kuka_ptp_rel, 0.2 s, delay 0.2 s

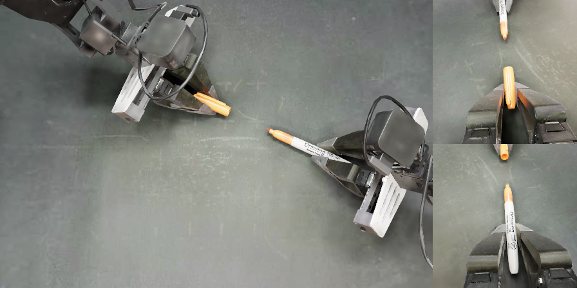R joints 4 15 71 32 -53 -4, 67 -147 11, 36 76 -54, 91 -42 2, 11. L joints 34 31 25 86 -46 -41, 134 2 13, -35 -76 -56, -91 42 0, 11. Camera -126 -11 708, 28 0 -96, 2 -100 1

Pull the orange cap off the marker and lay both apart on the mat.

R: PTP_REL {A1 -0.03, A2 0.29, A3 0.16, A4 -0.30, A5 -0.66, A6 0.50}
R: GRIP(32.0)
L: PTP_REL {A1 -0.15, A2 -0.14, A3 0.21, A4 -0.37, A5 0.30, A6 0.54}
L: GRIP(31.9)
